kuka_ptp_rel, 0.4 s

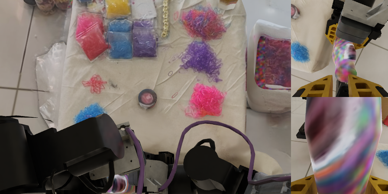R joints 66 100 18 61 -24 -13, 90 57 288, -2 95 -32, 100 5 8, 47. L joints -68 67 68 -73 0 0, 87 93 418, 11 -29 -95, -93 -37 0, 14. Camera 1 3 1080, 31 3 -95, 6 -100 -1

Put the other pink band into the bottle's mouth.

R: GRIP(3.5)
L: PTP_REL {A1 11.17, A2 20.63, A3 17.08, A4 -0.18, A5 0.91, A6 4.15}
L: GRIP(18.8)
